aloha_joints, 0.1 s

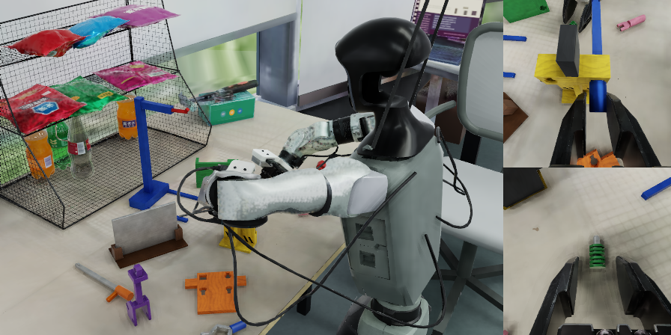R joints -50 -55 53 18 43 14 42, 328 -105 12, 30 68 -67, 91 -42 -2, 39. L joints -101 83 -110 -22 -70 10 -28, 247 69 94, 15 -68 -72, -98 -21 0, 17. Camera -261 819 710, 48 -73 -49, -84 -55 0
[-1.771, 1.456, -1.922, -0.392, -1.227, 0.183, -0.486, 0.21, -0.866, -0.968, 0.925, 0.310, 0.756, 0.236, 0.740, 0.48]

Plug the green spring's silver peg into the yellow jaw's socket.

[-1.771, 1.456, -1.922, -0.393, -1.227, 0.183, -0.485, 0.00, -0.872, -0.961, 0.930, 0.317, 0.744, 0.232, 0.742, 0.00]
